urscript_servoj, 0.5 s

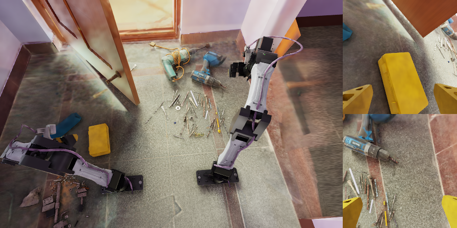R joints -23 108 117 -70 -8 -13, 420 -385 262, 48 -6 -87, -15 -99 -1, 94. L joints 73 112 79 -87 55 83, 209 449 141, 70 -51 -50, -17 -80 58, 70. Camera -142 -7 964, 47 -3 -88, -8 -100 -1
servoj([-0.4010, 1.8839, 2.0352, -1.2285, -0.1366, -0.2200]) # right
rq_move(0) # right
servoj([1.2704, 1.9510, 1.3787, -1.5213, 0.9575, 1.4516]) # left
rq_move(66) # left

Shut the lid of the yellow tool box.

servoj([1.2707, 1.9527, 1.3749, -1.5274, 0.9579, 1.4499]) # left
